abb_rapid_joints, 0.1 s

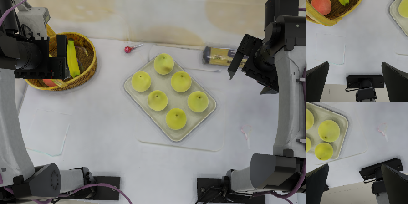R joints -4 93 102 -88 2 23, 278 -245 249, 19 -5 -98, -46 -89 -4, 86. L joints 11 87 110 -87 6 11, 278 272 312, 45 -2 -89, -3 -100 1, 87. Camera -2 -22 885, 33 5 -94, 2 -100 -5
T_ROB_R: MoveAbsJ [-4.4,92.8,102.2,-88.4,2.2,22.9], vmax, fine, tool0;
T_ROB_R: g_MoveTo 85.9;
T_ROB_L: MoveAbsJ [11.1,86.6,109.6,-87.1,6.1,11.2], vmax, fine, tool0;
T_ROB_L: g_MoveTo 86.7;

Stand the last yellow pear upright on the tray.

T_ROB_R: MoveAbsJ [-6.1,88.9,107.2,-89.2,2.0,7.3], vmax, fine, tool0;
T_ROB_R: g_MoveTo 86.6;
